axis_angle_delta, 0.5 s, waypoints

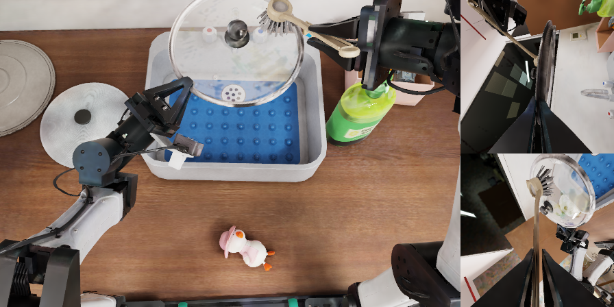R 348 -108 490, 47 79 -39, -63 -1 -78, 13. L 368 75 342, 56 -75 36, 31 -21 -93, 6. Camera 31 16 894, 36 -2 -93, -3 -100 1

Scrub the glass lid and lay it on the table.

right position: 0.8 0.0 -0.2; rotation: -0.59 -0.81 0.07 1.8; gripper: 0.0
left position: 0.6 0.7 -2.2; rotation: -0.25 0.71 0.66 6.0; gripper: 0.0
